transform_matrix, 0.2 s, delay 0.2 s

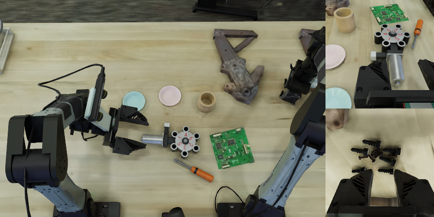R 405 -410 19, 0 1 -100, -91 41 0, 38. L 232 78 87, -8 -95 -31, -100 9 1, 58. Camera -14 7 893, 38 1 -93, 1 -100 -1
right matrix: -0.413 -0.911 0.001 0.405 -0.911 0.413 0.007 -0.410 -0.007 0.002 -1.000 0.019; gripper: 0.038
left matrix: -0.017 -0.996 -0.085 0.232 -0.309 0.086 -0.947 0.078 0.951 0.010 -0.310 0.087; gripper: 0.058

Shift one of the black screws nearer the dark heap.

right matrix: -0.219 -0.976 -0.005 0.435 -0.976 0.219 0.007 -0.419 -0.006 0.007 -1.000 0.031; gripper: 0.044
left matrix: -0.015 -0.996 -0.085 0.232 -0.309 0.086 -0.947 0.078 0.951 0.012 -0.309 0.087
